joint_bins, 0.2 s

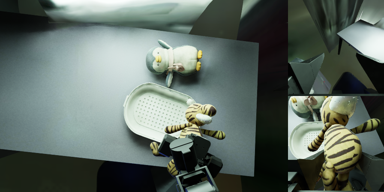R joints -26 65 63 -68 20 39, 184 -405 180, 13 -44 -89, -93 -36 4, 67. L joints 0 70 74 -44 1 1, 356 246 280, 77 -2 -64, -3 -100 0, 86. Camera 360 -332 852, 7 -11 -99, -69 -72 4

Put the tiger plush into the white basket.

126 122 124 125 130 128 76 128 128 128 128 128 128 255
